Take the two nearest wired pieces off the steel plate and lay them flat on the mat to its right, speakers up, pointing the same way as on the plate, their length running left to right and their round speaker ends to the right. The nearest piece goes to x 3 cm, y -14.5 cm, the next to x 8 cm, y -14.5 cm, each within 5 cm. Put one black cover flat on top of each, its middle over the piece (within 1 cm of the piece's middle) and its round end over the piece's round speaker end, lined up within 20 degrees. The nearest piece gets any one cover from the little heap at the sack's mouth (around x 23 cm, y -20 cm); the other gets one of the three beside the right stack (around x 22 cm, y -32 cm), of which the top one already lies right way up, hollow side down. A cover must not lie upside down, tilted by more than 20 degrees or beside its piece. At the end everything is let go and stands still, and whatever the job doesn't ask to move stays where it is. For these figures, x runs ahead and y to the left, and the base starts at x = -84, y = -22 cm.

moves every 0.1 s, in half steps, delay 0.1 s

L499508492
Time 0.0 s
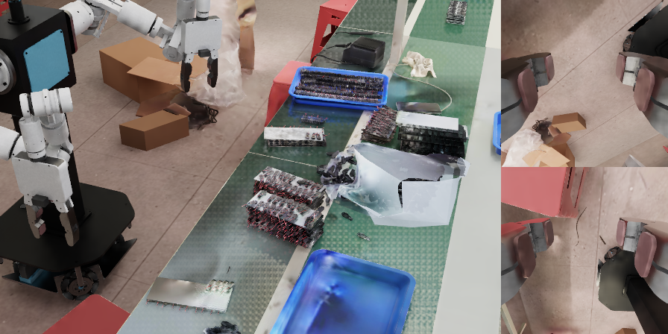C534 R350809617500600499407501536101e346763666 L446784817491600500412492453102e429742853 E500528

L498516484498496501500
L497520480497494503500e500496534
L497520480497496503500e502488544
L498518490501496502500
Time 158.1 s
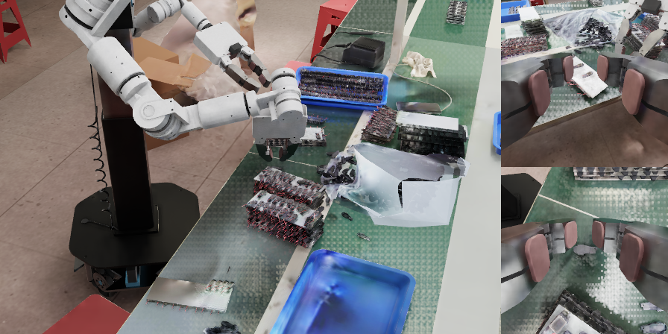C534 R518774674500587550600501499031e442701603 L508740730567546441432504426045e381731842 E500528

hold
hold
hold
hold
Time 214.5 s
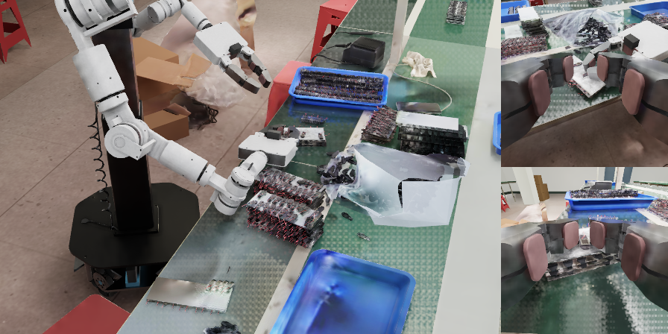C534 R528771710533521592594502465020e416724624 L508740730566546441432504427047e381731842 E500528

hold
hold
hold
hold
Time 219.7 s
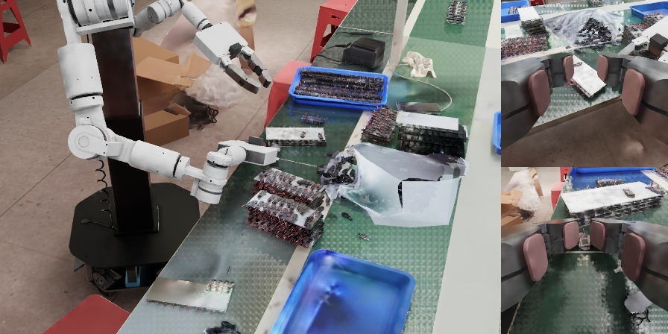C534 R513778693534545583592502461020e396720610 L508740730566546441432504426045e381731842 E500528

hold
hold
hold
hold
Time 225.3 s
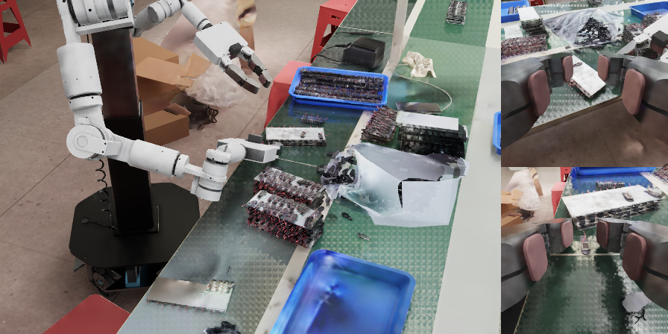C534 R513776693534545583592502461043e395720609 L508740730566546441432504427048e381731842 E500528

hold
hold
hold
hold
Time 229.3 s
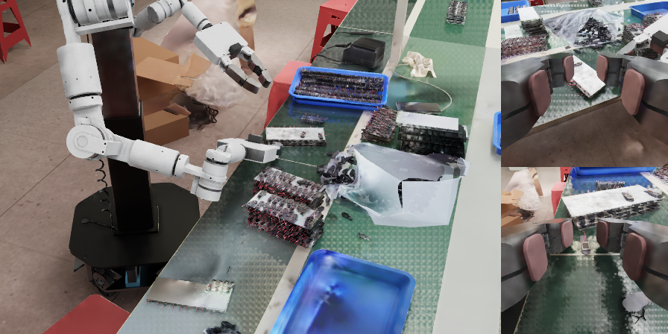C534 R513776693534545583592502461043e395720609 L508740730566546441432504427045e381731842 E500528

hold
hold
hold
hold
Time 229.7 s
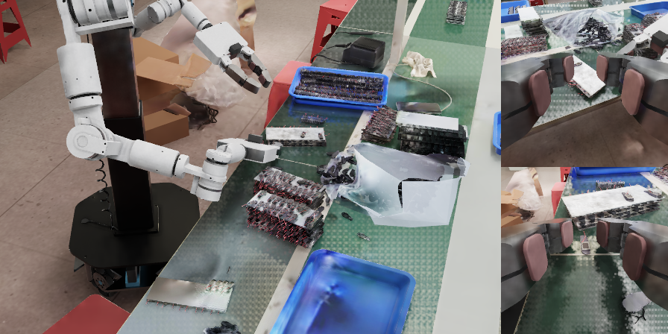C534 R513776693534545583592502461043e395720609 L508740730566546441432504427045e381731842 E500528

hold
hold
hold
hold
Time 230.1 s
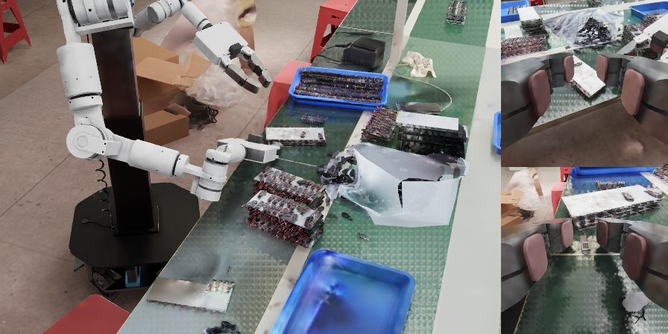C534 R513776693534545583592502461043e395720609 L508740730566546441432504427045e381731842 E500528

hold
hold
hold
hold
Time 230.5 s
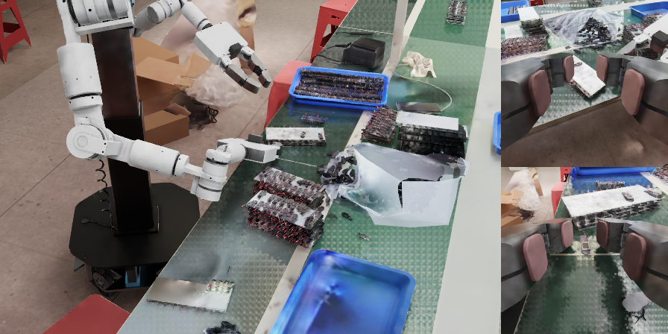C534 R513776693534545583592502461043e395720609 L508740730566546441432504427046e381731842 E500528

hold
hold
hold
hold
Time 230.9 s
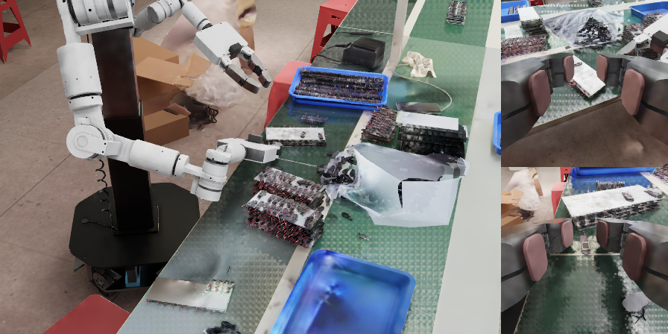C534 R513776693534545583592502461043e395720609 L508740730566546441432504427046e381731842 E500528

hold
hold
hold
hold
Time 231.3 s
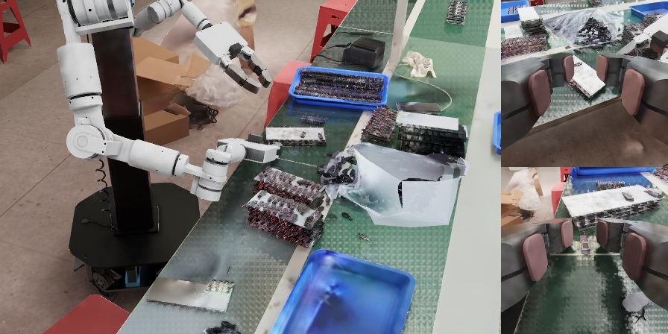C534 R513776693534545583592502461043e395720609 L508740730566546441432504427046e381731842 E500528

hold
hold
hold
hold
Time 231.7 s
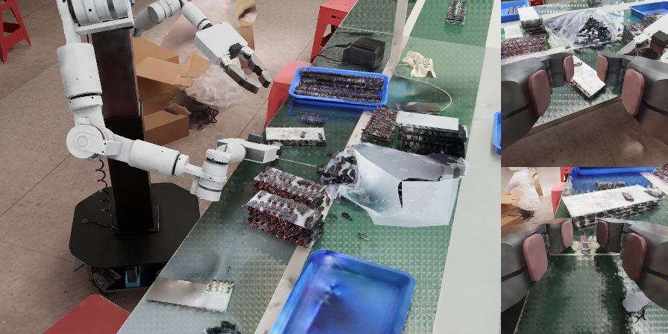C534 R513776693534545583592502461043e395720609 L508740730566546441432504427046e381731842 E500528

hold
hold
hold
hold
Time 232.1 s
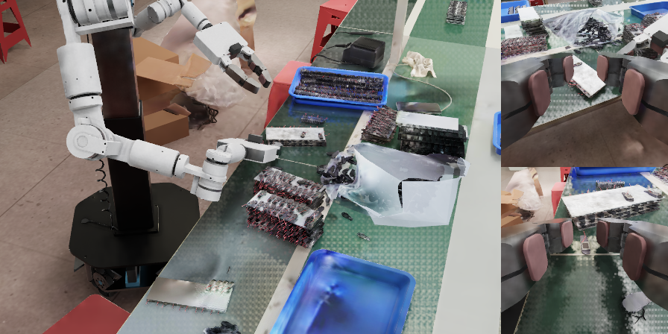C534 R513776693534545583592502461043e395720609 L508740730566546441432504427047e381731842 E500528

hold
hold
hold
hold
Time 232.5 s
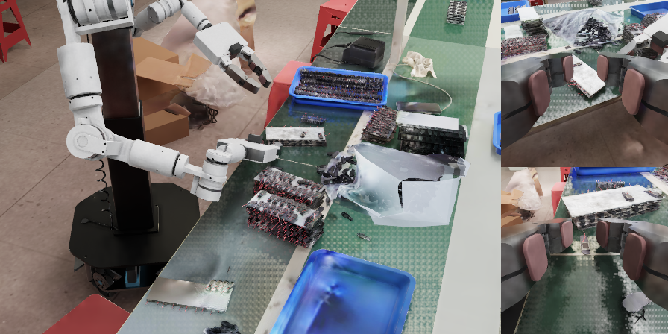C534 R513776693534545583592502461043e395720609 L508740730566546441432504427047e381731842 E500528

hold
hold
hold
hold
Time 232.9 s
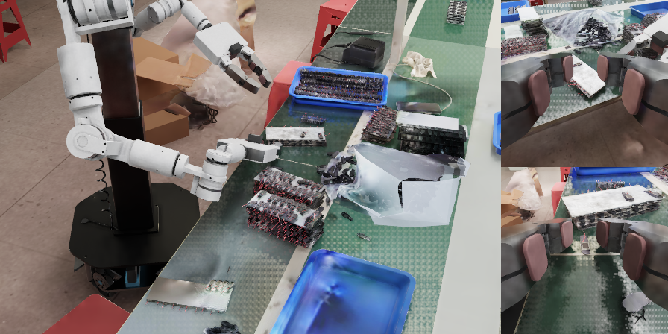C534 R513776693534545583592502461043e395720609 L508740730566546441432504427047e381731842 E500528

hold
hold
hold
hold
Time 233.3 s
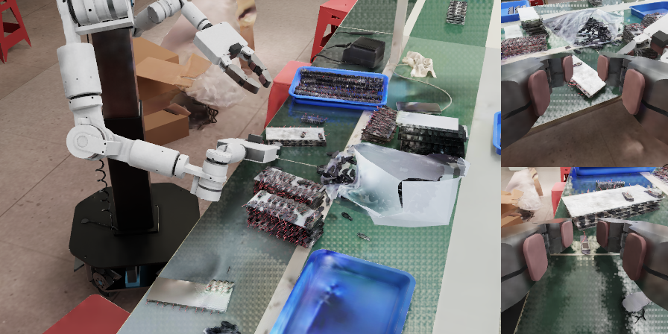C534 R513776693534545583592502461043e395720609 L508740730566546441432504427048e381731842 E500528

hold
hold
hold
hold
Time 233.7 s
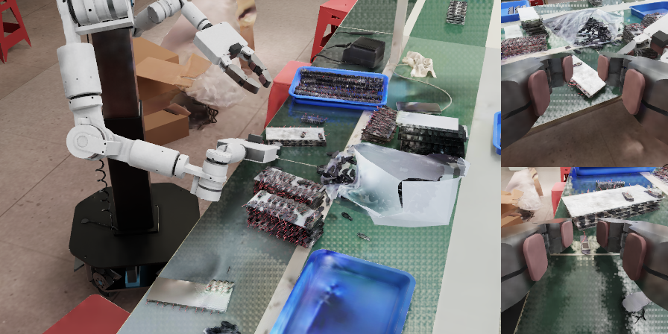C534 R513776693534545583592502461043e395720609 L508740730566546441432504427048e381731842 E500528

hold
hold
hold
hold
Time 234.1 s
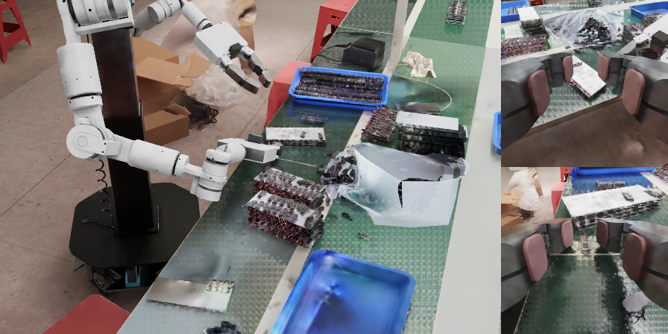C534 R513776693534545583592502461043e395720609 L508740730566546441432504427048e381731842 E500528

hold
hold
hold
hold
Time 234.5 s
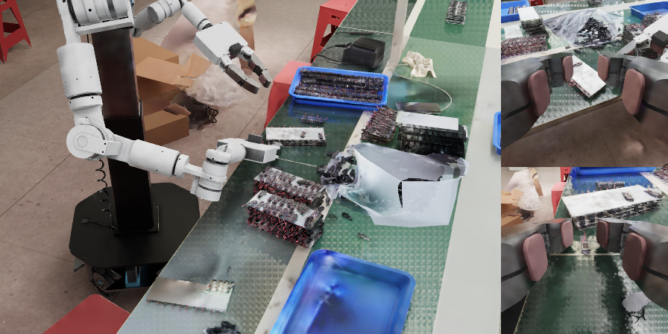C534 R513776693534545583592502461043e395720609 L508740730566546441432504427047e381731842 E500528

hold
hold
hold
hold
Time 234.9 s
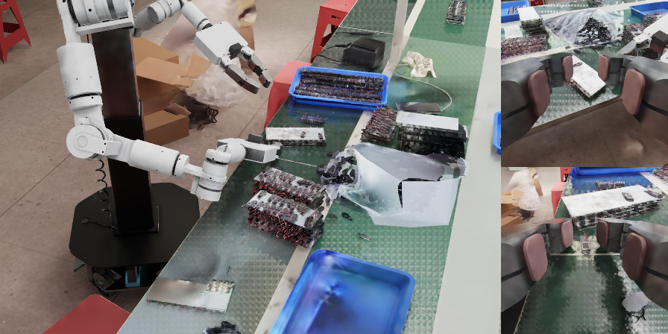C534 R513776693534545583592502461043e395720609 L508740730566546441432504427047e381731842 E500528

hold
hold
hold
hold
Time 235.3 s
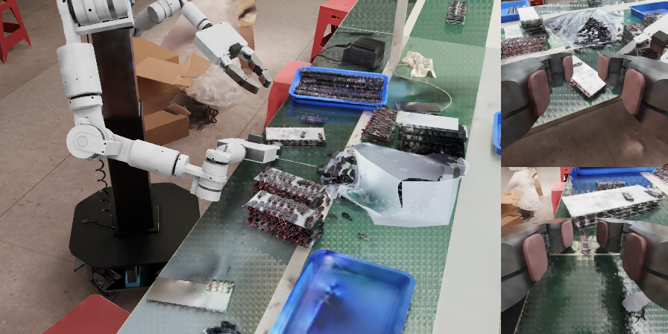C534 R513776693534545583592502461043e395720609 L508740730566546441432504427047e381731842 E500528

hold
hold
hold
hold
